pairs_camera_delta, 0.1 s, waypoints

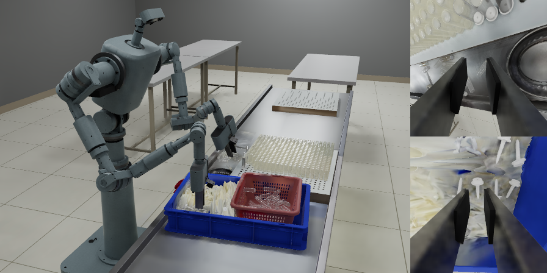R -20 259 1648, 1 94 34, -16 34 -93, 17. L 130 79 2095, 29 73 62, -53 66 -53, 24. Camera 889, 0 -94 -34

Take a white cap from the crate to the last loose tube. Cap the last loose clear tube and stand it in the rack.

R: position x=+0 y=-1 z=-1 rotation rx=-0.3 ry=-0.3 rz=+0.0 grip=+1 | L: position x=-2 y=+4 z=+27 rotation rx=-0.7 ry=+7.3 rz=+19.3 grip=+1
